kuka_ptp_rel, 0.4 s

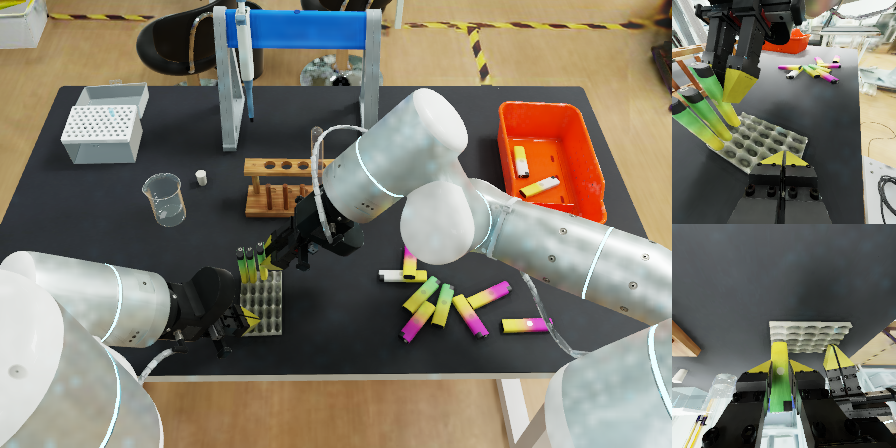R joints -52 59 -39 99 -95 39 -140, 642 111 64, -2 65 -76, -100 -3 0, 21. L joints 80 76 68 117 61 96 -11, 550 138 20, 31 -64 -71, -90 -43 -1, 0. Camera 66 24 859, 63 -2 -78, -2 -100 1

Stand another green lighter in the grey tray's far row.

R: PTP_REL {A1 0.72, A2 -0.28, A3 -0.42, A4 -0.54, A5 -0.33, A6 0.00, A7 0.12}
R: GRIP(8.9)
